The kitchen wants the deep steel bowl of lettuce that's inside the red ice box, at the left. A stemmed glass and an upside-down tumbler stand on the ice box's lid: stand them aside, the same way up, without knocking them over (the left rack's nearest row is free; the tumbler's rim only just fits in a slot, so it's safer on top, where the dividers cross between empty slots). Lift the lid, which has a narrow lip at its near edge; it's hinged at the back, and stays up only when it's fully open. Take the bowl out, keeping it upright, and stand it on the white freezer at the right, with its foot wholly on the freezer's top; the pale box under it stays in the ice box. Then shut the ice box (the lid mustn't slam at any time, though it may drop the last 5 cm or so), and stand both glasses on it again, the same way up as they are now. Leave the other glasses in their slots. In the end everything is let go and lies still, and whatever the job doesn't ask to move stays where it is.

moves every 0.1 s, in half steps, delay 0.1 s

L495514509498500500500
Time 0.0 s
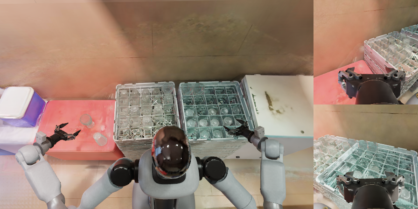C562 R614765359463558572589501545102e622728217 L369763351538557573588501453101e393742227

L488530517496500502500
L477556530492498503500e475464514
L470576541490498505500e468458525
L464596546486498505500
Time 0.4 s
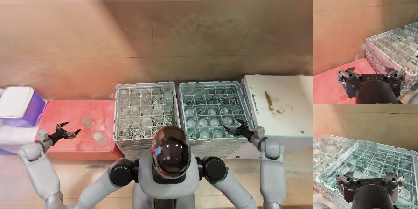C562 R614765359463558572589501545102e622728217 L365771356536560571589501454101e390739230

L459602552486496505500
L457604554486496505500
L457604554484496506500
L455606555484496506500
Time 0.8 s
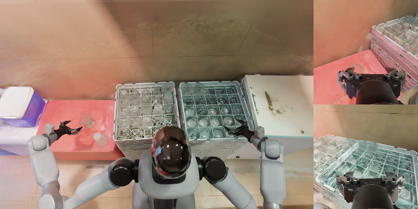C562 R614765359463558572589501545102e622728217 L358792367532568566590501456101e382733242

L455606553484496506500
L454600543484496506500
L455590538486498505500
L462568524489498507500
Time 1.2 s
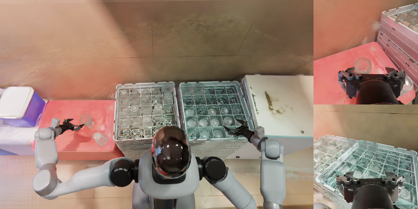C562 R614765359463558572589501545102e622728217 L351811380529574561591499458101e375722263

L461552508489498509500
L482532498492498505500
L492512497
hold
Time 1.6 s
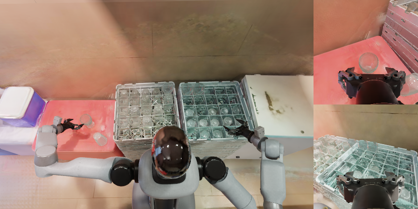C562 R614765359463558572589501545102e622728217 L346820382525578557591500459101e373708283

hold
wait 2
L503514510
L508526519
L511536531
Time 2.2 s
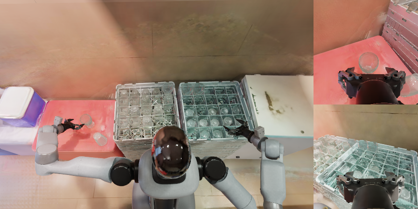C562 R614765359463558572589501545102e622728217 L346822383526578557592500460101e374708286

L514542539
L514544537
L511540535
L507534529
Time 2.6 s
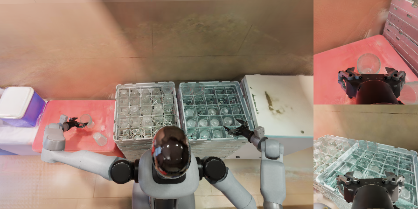C562 R614765359463558572589501545102e622728217 L350831390526578557591500460101e376710299

L509528527
L504516518
L501506510
L499502506502502500460
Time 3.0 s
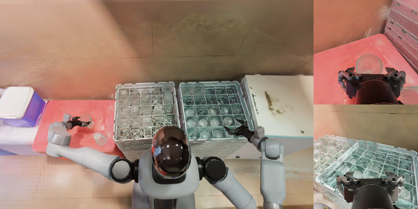C562 R614765359463558572589501545102e622728217 L351836394525578557591500459101e378714306

L501500506502502500460
L500498504500500500460
L500498504500500500460
L500498504500500500460
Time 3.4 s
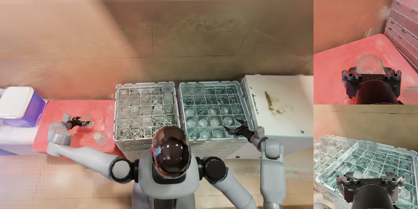C562 R614765359463558572589501545102e622728217 L351836394526578557591500459088e378714306

L500500504500500500460
L500500504
L502498502
hold
L502480502
L498460502
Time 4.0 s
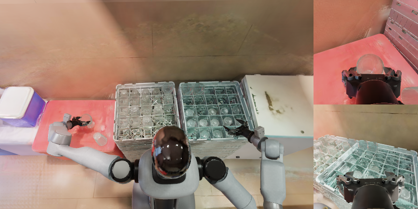C562 R614765359463558572589501545102e622728217 L351836394526578556591500459088e378713305

L509426507502504500490
L525404506502508500490
L553390513504516498490
L576392515504524496490
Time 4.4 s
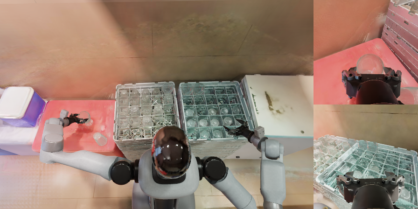C562 R614765359463558572589501545102e622728217 L353820394527579555589500455088e375706296

L586390518504526498490
L584392516502526498490
L588392516502528498490
L582390516502528500490
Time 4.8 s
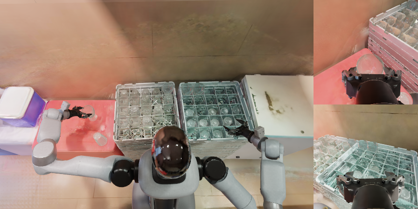C562 R614765359463558572589501545102e622728217 L370799396538579549579499439088e374701285

L582390516504526498490
L582390516502526500490
L586390514502528500490
L588392512502530500490
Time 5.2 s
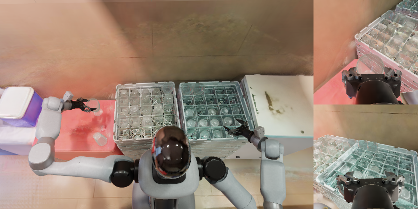C562 R614765359463558572589501545102e622728217 L386777398547578541566499425088e375697283

L594404499502528500490
L602410492502528500490
L614430475502530500490
L617444467502528500490
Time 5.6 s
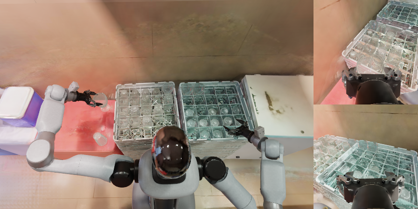C562 R614765359463558572589501545102e622728217 L406759397555578531550499413088e376691285

L624466452502528500490
L623480444502526500490
L622496436500524500490
L618506432500522500490
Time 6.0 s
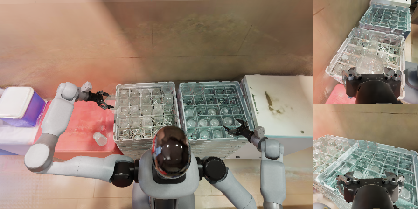C562 R614765359463558572589501545102e622728217 L429753387559578521534500406088e376691282

L618512428502522498490
L618514428502520498490
L617516426500520500490e502494498
L617514424500522500490e505480508
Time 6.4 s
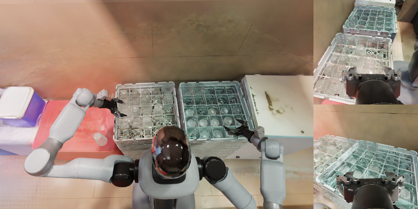C562 R614765359463558572589501545102e622728217 L453757374562578513521500402088e375694280

L613518425500522500490
L613520425500520500490
L593540443500510500490
L572560459500498500490
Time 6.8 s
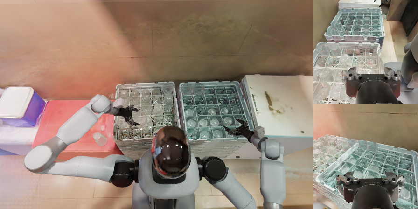C562 R614765359463558572589501545102e622728217 L475761361563578506509500400088e376690283

L538558480498492500490
L515546492498490500490e503494510
L502524504500492500490
L504506496
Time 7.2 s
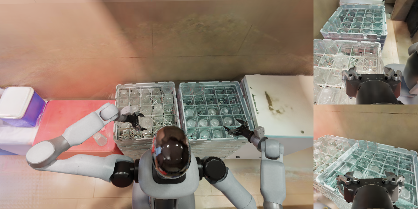C562 R614765359463558572589501545102e622728217 L482772358562578509515500401088e377689286

L502496502
L502496502
L502496502
L502496502
L502496502
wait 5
L500516500500494500490
L502532500500488500490
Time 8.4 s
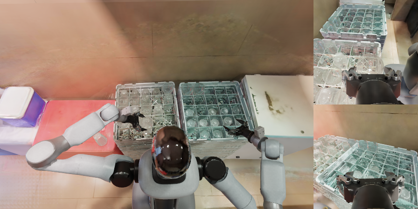C562 R614765359463558572589501545102e622728217 L482772358562578510516500401088e377689286

L503550492498482500490
L505554491498476500490
L505560489498470498490e495520492
L503562490498466498490e496516496
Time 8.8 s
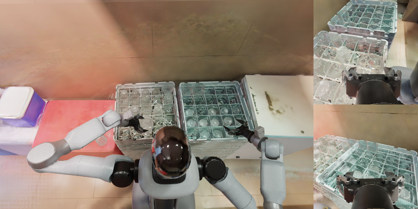C562 R614765359463558572589501545102e622728217 L482781359560578519530501405088e375693285

L500500500500500500490
L500500500500500500490
L492488537508486501490
L500498502500494498490
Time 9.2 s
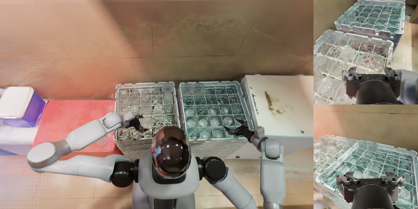C562 R614765359463558572589501545102e622728217 L482782362558577527538503408088e376693285

L502496498
hold
hold
hold
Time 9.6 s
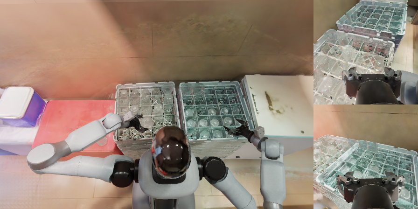C562 R614765359463558572589501545102e622728217 L482782362558577528540503408088e375694283

L499496488496502498490
L496490478490502497490
L494494480492500497490
L494498482496498496490e500496480
L498512484e505478493
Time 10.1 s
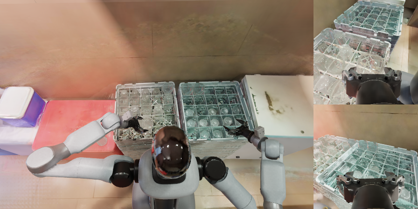C562 R614765359463558572589501545102e622728217 L481780359560576524539498408088e375696281

L501524488498498500490
L499530492
L501528494500498500490e508474519
L500530498e510468523
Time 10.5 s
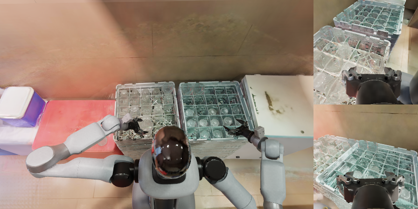C562 R614765359463558572589501545102e622728217 L481784358560576524540497409088e375694281

L499532494
L498518496
L498504500
hold
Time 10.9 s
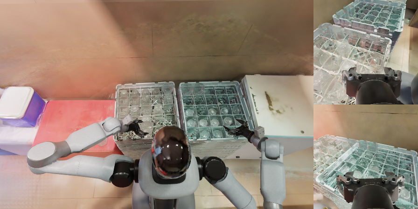C562 R614765359463558572589501545102e622728217 L481789357560576524541497409088e376691284

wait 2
L498510500498494502490
L498520502498488502490
L502524496498488500490
L501524494500488500490
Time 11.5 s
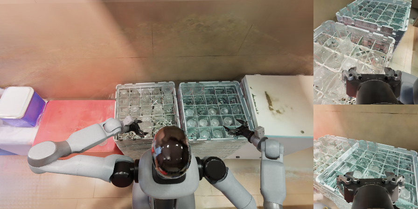C562 R614765359463558572589501545102e622728217 L480791358558577528546497411088e376691285

L502524496500490500490e501498514
L503524494498492500490e504494520
L502526496498494500490
L504524496500494500490
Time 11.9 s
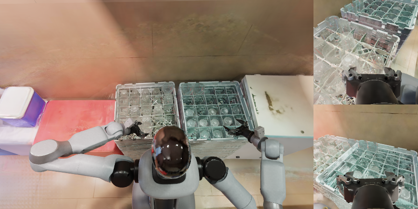C562 R614765359463558572589501545102e622728217 L480796358555577532553497415088e376692287

L502522498500494500490
L504520496
L502520498
L500518500
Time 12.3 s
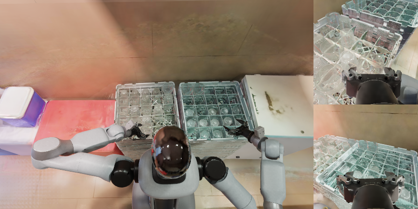C562 R614765359463558572589501545102e622728217 L480801357555577533555497417088e376693290

L500516500
L500514500
L500510502500500500514
L500504502500500500513
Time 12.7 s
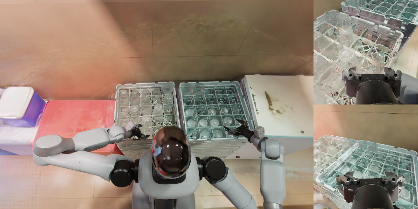C562 R614765359463558572589501545102e622728217 L480804357554577533555497417088e377694293

L500500500500500500512
hold
hold
hold
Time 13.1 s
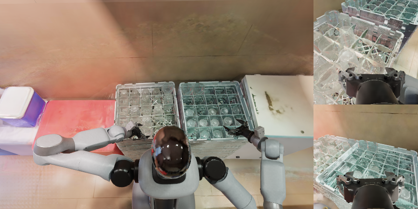C562 R614765359463558572589501545102e622728217 L480804357555577534555497417100e377693292

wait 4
L498482496500502502500
L493462493502504504500
L483436490504518504500
L472420485502530502500
L431432517500522500500
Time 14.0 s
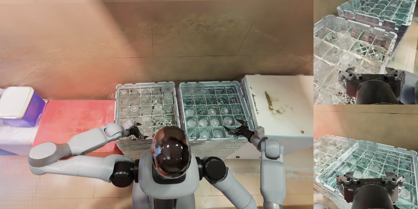C562 R614765359463558572589501545102e622728217 L478794355556578528546499411100e376692283

L396452542496512500500
L369472563496498500500
L368482569498490500500
L368496565496486498500
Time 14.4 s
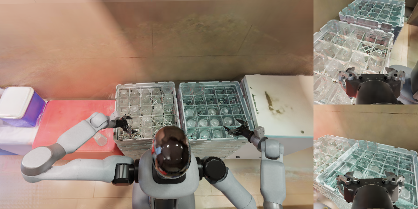C562 R614765359463558572589501545102e622728217 L459785362560577522539496408100e378682275

L368500565498486496500e492520499
L365508563498484496500e486536501
L365510563497482494500
L365512559499482494500
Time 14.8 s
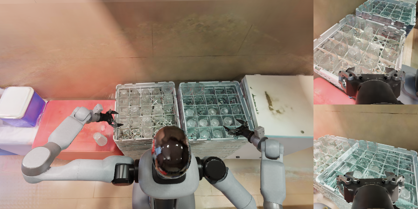C562 R614765359463558572589501545102e622728217 L434785373561576524547491412100e377686275

L363514555500482496500
L365526535502478496500
L363534521504476496500
L376554482504474498500
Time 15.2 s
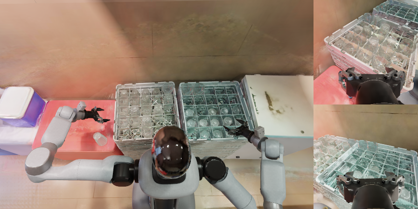C562 R614765359463558572589501545102e622728217 L408789381560573532557489419100e375694276

L386566459506470499500
L412578422504472502495
L431580406506474503495
L452580394504476504494
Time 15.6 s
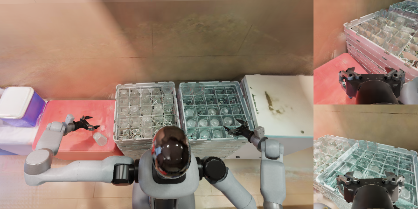C562 R614765359463558572589501545102e622728217 L387802372553570549573493432098e376691274

L461580391504476504500
L466572399506478503495
L469570403506480501500
L477552430504486502500
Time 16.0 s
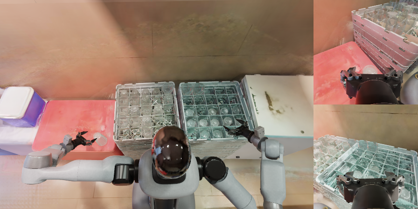C562 R614765359463558572589501545102e622728217 L378818352542568561583499444092e377687274

L483538449500490502500
L488514481
L495506490e499506492
L496498500
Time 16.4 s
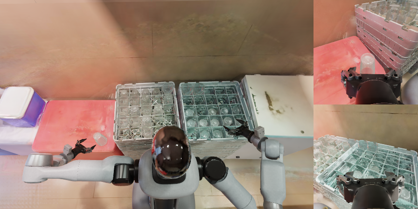C562 R614765359463558572589501545102e622728217 L376824343537567564586500449091e376690274

hold
hold
hold
L503510514
L506520525
